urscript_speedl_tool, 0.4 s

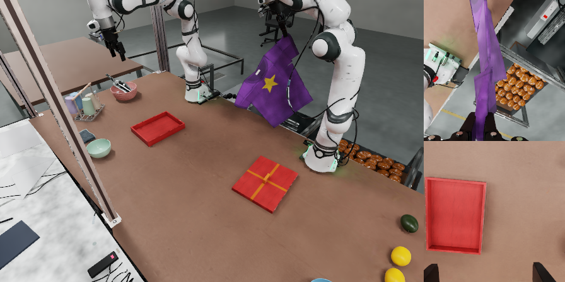R -524 498 1313, 7 99 9, -77 0 64, 90. L 386 364 1311, 44 89 -10, 21 0 98, 11. Camera 972, 0 64 76, 100 0 0

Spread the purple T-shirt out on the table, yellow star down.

speedl(in_tool([0.000, 0.000, 0.000, 0.00, 0.00, 0.00]), a=5) # right
rq_move(0) # right
speedl(in_tool([0.000, 0.000, -0.001, 0.00, 0.00, 0.00]), a=5) # left
rq_move(255) # left
